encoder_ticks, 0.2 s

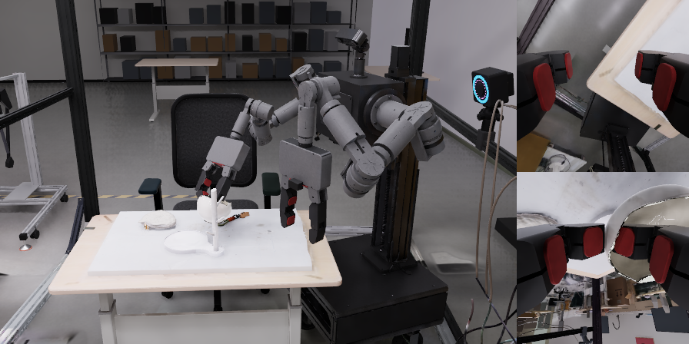R joints 148 -77 -128 -102 -142 -101 30, 575 -157 116, 54 29 -80, -38 92 7, 2. L joints -152 -69 134 -111 -75 126 -94, 376 337 202, -2 -7 -100, 30 -95 6, 106. Camera 989 1614 912, -32 -88 -34, -94 34 0
3733,1170,591,888,437,903,2388,2,317,1268,3577,791,1189,3482,977,106

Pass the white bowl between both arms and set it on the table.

3667,1209,637,807,492,914,2335,0,314,1210,3603,788,1195,3454,821,106
